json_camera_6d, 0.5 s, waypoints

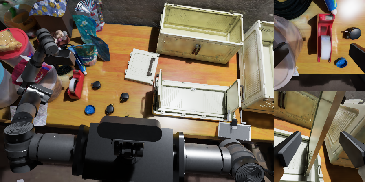R 533 117 1096, 27 -85 45, 91 6 -42, 52. L -404 -133 1143, -1 36 93, 100 7 -2, 80. Camera 1236, 2 -35 -93
{"right": {"position": [0.533, 0.117, 1.096], "rotation": [-0.327, -0.520, -0.789, 0.907, 0.062, -0.417], "gripper": 0.052}, "left": {"position": [-0.404, -0.133, 1.143], "rotation": [0.076, -0.930, 0.360, 0.997, 0.073, -0.022], "gripper": 0.080}}

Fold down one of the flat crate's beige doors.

{"right": {"position": [0.536, 0.090, 1.103], "rotation": [-0.326, -0.514, -0.794, 0.906, 0.071, -0.417], "gripper": 0.052}, "left": {"position": [-0.404, -0.133, 1.143], "rotation": [0.076, -0.930, 0.360, 0.997, 0.072, -0.022], "gripper": 0.080}}
